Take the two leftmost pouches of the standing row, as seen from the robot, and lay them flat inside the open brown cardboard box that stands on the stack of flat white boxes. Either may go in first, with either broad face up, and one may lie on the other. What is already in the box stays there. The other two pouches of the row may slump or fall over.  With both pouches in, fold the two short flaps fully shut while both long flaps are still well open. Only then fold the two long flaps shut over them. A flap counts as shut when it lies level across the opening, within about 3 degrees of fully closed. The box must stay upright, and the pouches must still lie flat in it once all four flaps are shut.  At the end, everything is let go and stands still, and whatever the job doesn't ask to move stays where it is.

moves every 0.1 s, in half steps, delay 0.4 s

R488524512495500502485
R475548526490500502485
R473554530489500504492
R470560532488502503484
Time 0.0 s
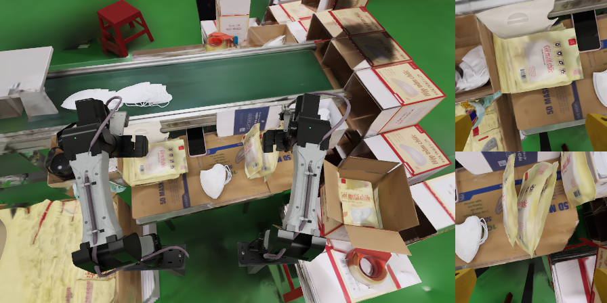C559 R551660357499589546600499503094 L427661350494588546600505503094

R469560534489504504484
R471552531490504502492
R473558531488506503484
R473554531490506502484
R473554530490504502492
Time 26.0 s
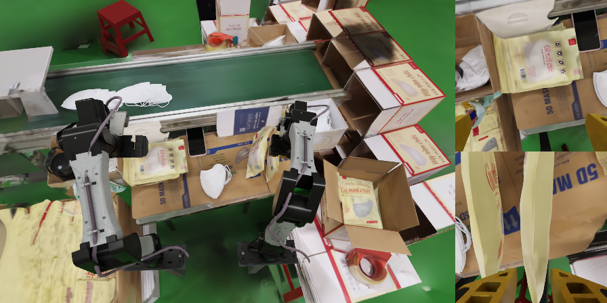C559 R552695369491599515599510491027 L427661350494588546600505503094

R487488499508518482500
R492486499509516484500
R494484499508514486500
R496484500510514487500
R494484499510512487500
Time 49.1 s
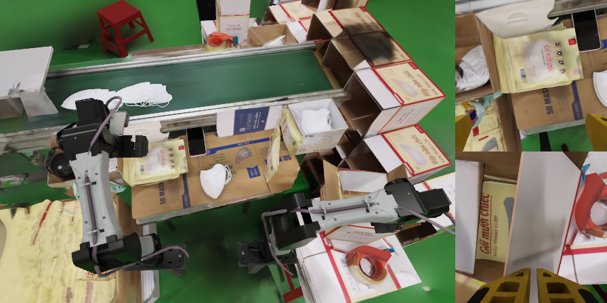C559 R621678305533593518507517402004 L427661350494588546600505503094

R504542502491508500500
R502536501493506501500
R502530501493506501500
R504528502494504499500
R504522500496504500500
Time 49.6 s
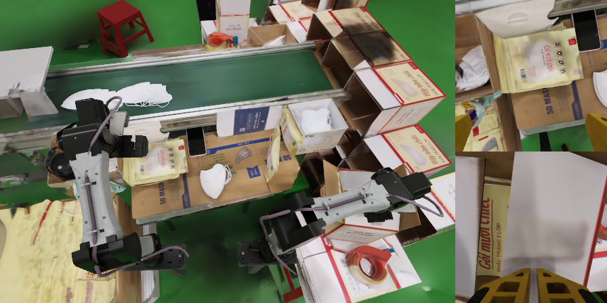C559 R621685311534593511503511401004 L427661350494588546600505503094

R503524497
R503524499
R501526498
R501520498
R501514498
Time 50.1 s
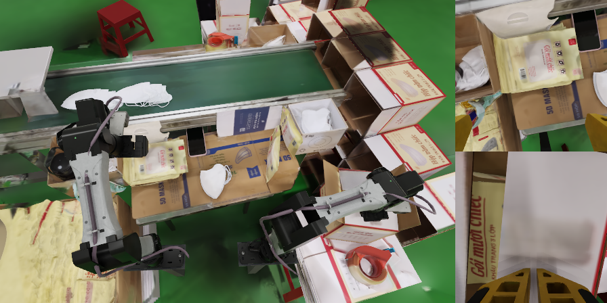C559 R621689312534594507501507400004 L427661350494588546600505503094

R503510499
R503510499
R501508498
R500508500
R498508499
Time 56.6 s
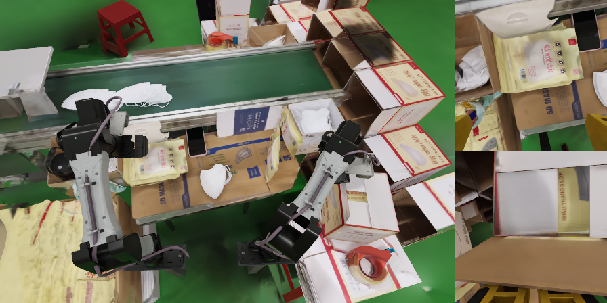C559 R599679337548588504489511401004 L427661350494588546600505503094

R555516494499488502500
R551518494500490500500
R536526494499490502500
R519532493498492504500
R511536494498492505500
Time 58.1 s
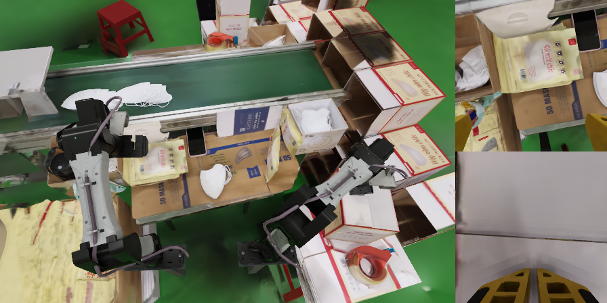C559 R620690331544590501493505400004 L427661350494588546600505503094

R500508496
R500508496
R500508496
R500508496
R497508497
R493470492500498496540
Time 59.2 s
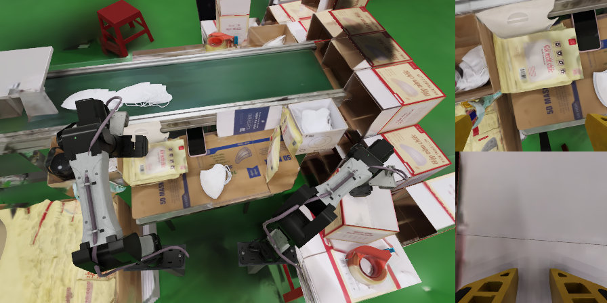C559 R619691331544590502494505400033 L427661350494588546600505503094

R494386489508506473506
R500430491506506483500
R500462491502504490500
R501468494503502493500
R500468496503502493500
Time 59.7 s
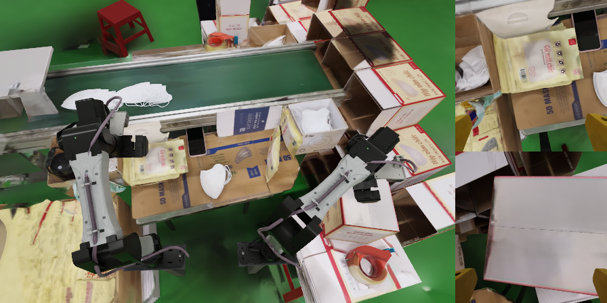C559 R616669329554584504496508400093 L427661350494588546600505503094

R500468496503502493500
R500474496503502493500
R500482496502502495500
R499488497
R498492499
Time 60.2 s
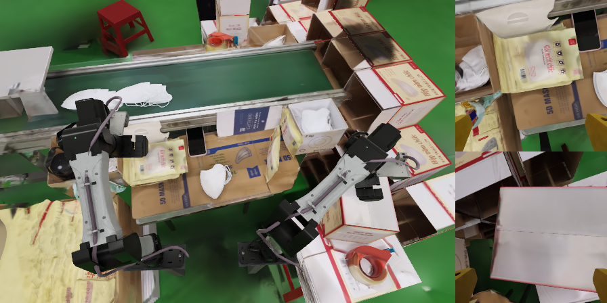C559 R615666328557582504495509401093 L427661350494588546600505503094

R498496499
hold
hold
hold
hold
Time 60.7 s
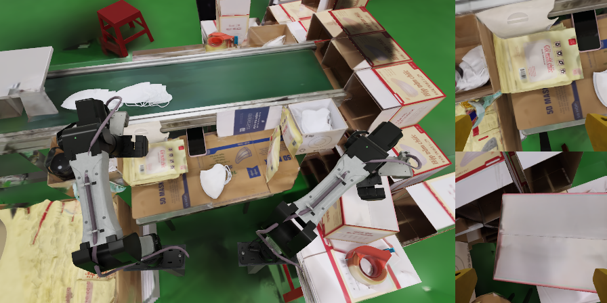C559 R616663328559580505494510401093 L427661350494588546600505503094

hold
hold
hold
hold
hold
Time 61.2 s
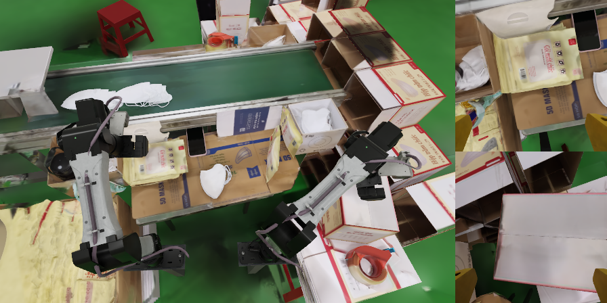C559 R616663328560580505494510401093 L427661350494588546600505503094

hold
hold
hold
hold
hold
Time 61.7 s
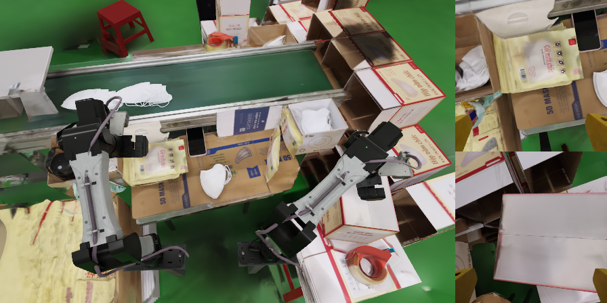C559 R616662328560580505494510401093 L427661350494588546600505503094

done
